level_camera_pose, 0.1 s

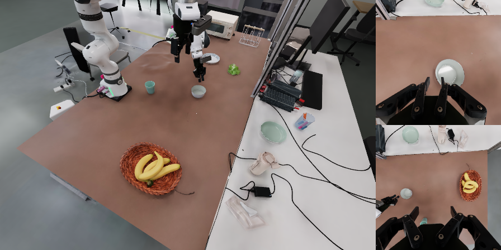R -3 384 662, 2 100 -5, -48 -3 -88, 89. L 153 784 1039, 25 85 -45, -69 -17 -71, 36. Camera 875, 4 80 59, 100 -5 0
R499596416502600495452497412089 L538696510525585455431483429036

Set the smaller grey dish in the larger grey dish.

L541703506525586455431483429036
